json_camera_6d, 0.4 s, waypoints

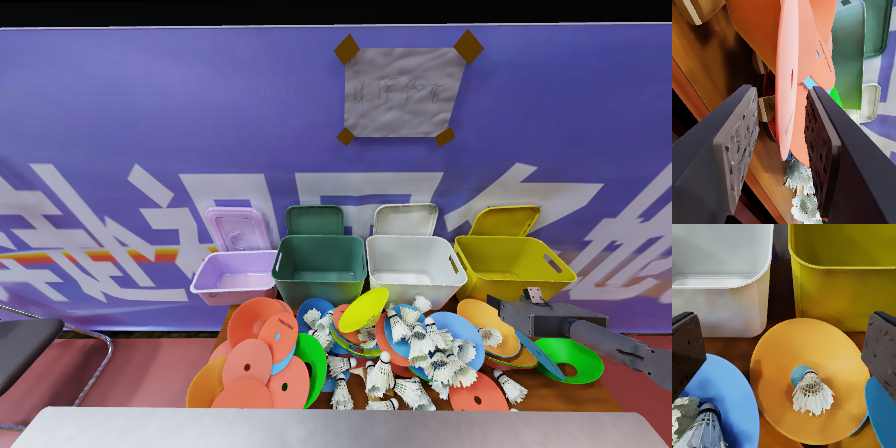R 449 201 597, 1 2 100, 100 2 -1, 78. L -268 517 491, 28 -41 87, 25 -84 -47, 22. Base. Camera 793, -1 -79 -61
{"right": {"position": [0.449, 0.201, 0.597], "rotation": [0.023, -0.999, 0.024, 1.000, 0.023, -0.011], "gripper": 0.078}, "left": {"position": [-0.268, 0.517, 0.491], "rotation": [-0.929, -0.347, 0.131, 0.249, -0.845, -0.474], "gripper": 0.022}, "base": [0.000, 0.000, 0.000]}

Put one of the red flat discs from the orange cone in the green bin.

{"right": {"position": [0.448, 0.201, 0.597], "rotation": [0.023, -0.999, 0.023, 1.000, 0.023, -0.011], "gripper": 0.078}, "left": {"position": [-0.258, 0.508, 0.517], "rotation": [-0.929, -0.347, 0.131, 0.249, -0.845, -0.474], "gripper": 0.015}, "base": [0.000, 0.000, 0.000]}
